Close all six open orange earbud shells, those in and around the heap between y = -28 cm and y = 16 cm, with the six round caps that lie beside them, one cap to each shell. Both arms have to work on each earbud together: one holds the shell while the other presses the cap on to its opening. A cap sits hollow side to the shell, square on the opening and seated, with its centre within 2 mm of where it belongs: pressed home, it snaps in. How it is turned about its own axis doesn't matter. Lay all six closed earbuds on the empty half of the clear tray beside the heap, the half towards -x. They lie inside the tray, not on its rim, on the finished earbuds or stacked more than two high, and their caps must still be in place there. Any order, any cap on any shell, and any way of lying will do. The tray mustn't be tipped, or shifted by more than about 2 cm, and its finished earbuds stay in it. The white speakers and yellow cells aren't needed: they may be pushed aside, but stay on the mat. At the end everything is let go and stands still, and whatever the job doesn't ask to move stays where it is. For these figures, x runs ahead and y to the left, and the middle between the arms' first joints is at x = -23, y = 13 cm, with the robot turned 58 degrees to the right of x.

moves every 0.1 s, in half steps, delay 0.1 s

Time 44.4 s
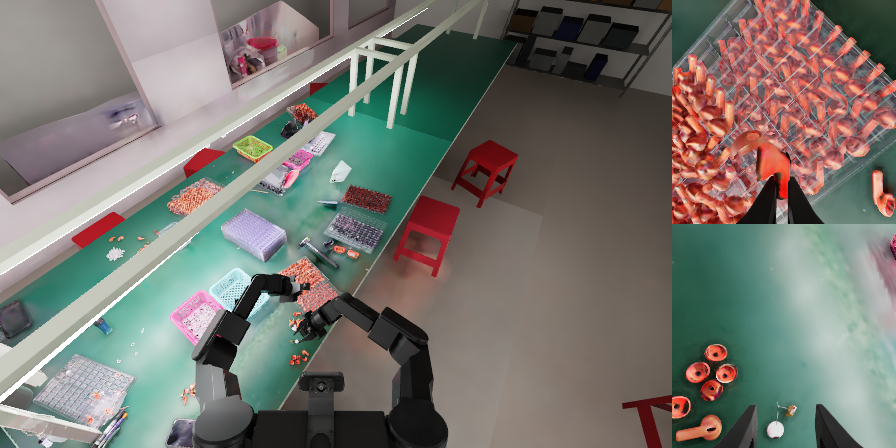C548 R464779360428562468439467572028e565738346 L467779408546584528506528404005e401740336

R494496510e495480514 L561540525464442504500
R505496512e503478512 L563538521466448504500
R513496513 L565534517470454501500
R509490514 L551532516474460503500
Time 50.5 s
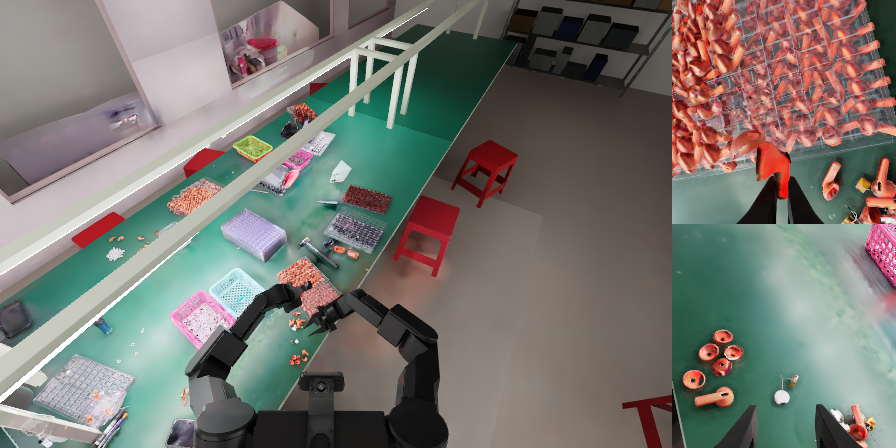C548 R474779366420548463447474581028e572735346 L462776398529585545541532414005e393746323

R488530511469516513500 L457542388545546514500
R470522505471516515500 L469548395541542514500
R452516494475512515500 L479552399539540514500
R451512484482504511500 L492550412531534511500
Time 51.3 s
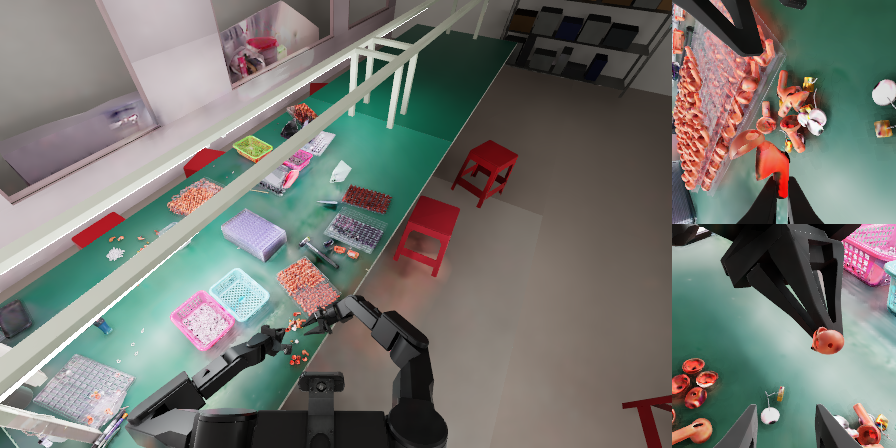C548 R469784369411530466461489591028e565741344 L452787371547556569493580440005e370741292

R471508481 L500530466504510504500
R475510481 L503522480502506504500
R479510481 L503520486496502504500
R481508483 L501518488
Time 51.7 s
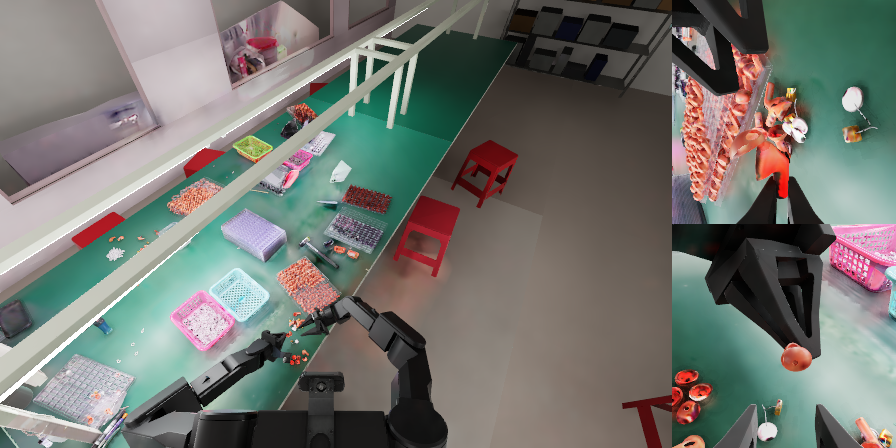C548 R467784368411529465461489592028e564742344 L453789367550552569490583445005e369741290

R485508485 L502514490
R485506485 L500512492
R487506485 L500510492
R487506485 L500512492
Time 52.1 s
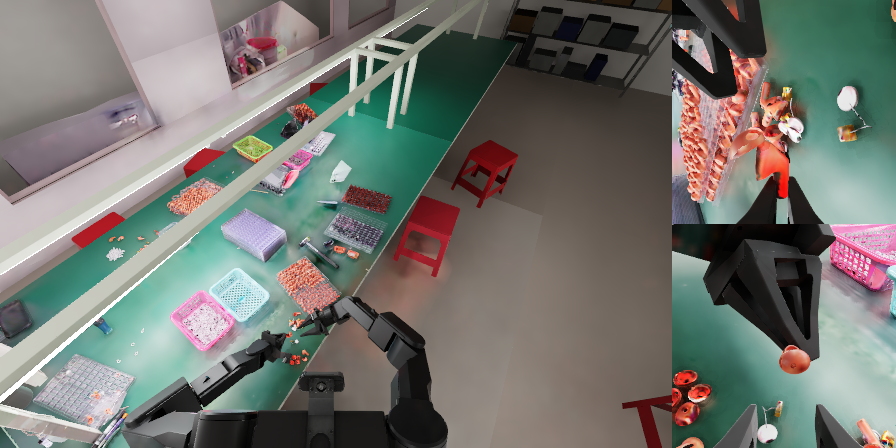C548 R466785368411529465461489592028e563742344 L453789367550553569489582444005e369741290

R489504488 L500510492
R494500494 L500508494
L500508496
L500506496
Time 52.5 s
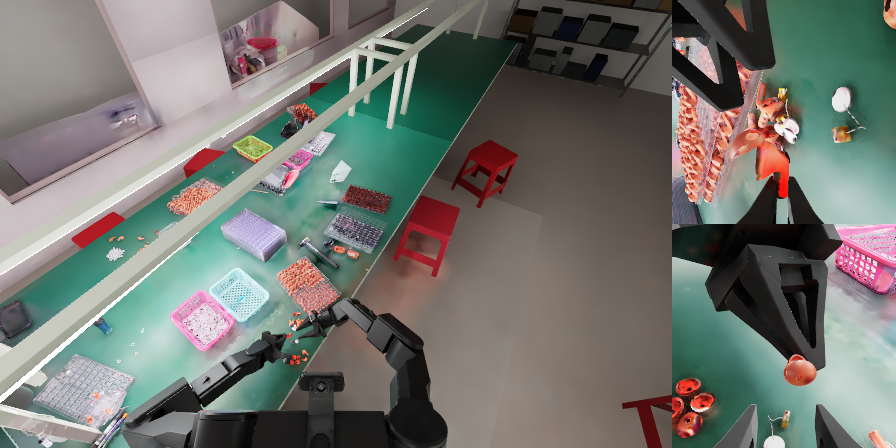C548 R465785366411528465461490591028e562743344 L453790367550553568488582444005e369741290

L500504496
hold
hold
hold
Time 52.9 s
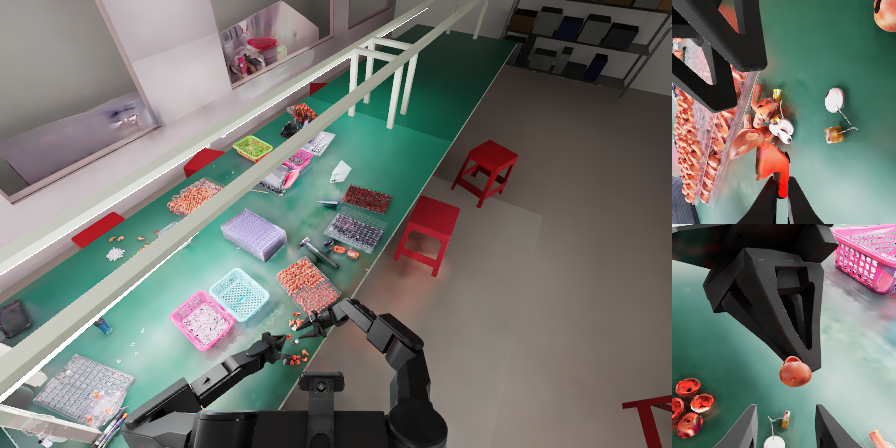C548 R465786366411528465461490592028e562743344 L453790366550554568488582444005e369741290

hold
R494498500500498498500
R486496501500496498500
R478492501500494500500
R478492503500492498500
R484498507502496496500
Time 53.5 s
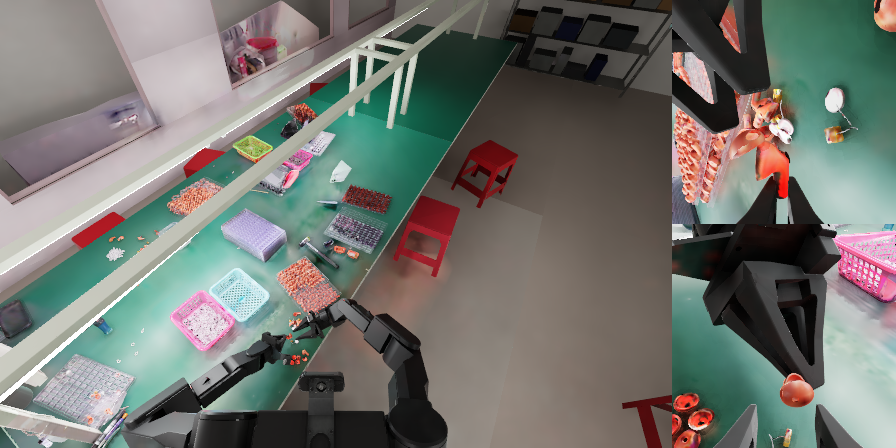C548 R462785365411526463460492591028e560743344 L453790366550554568488582444005e369741290

R490502510
R492504504
R490506500
R486506497
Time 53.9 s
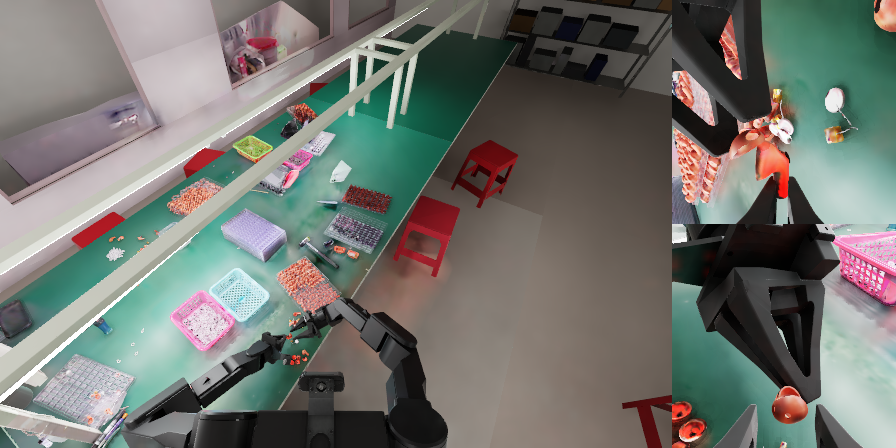C548 R459785365412526462458492590028e557743345 L453790366550554568488582444005e369741290

R490504498
R498504500
R502506502
R502506502
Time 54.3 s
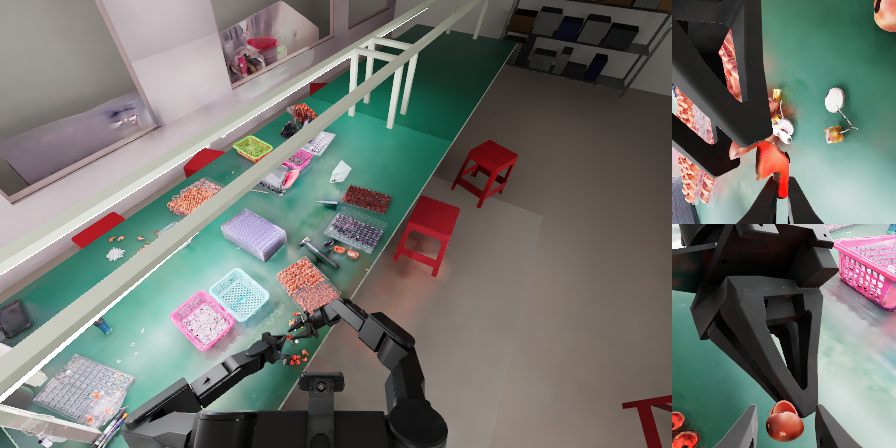C548 R457785364411526461458491590028e555743345 L453790366550554568488582444005e369741290

R504506502
R504506502
R502504504
R502502502
hold
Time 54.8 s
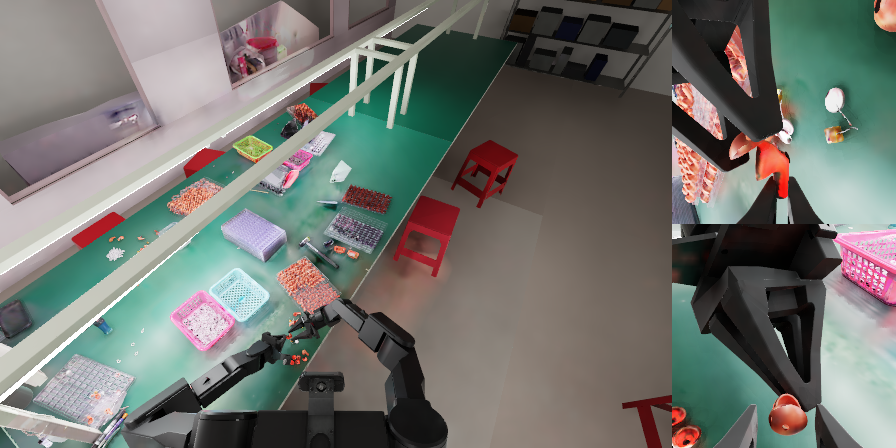C548 R458786364412527461458492590028e555743345 L453790366550554568488582444005e369741290

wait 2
R500494502
R502492506
R500492506
R500492508
R500492508
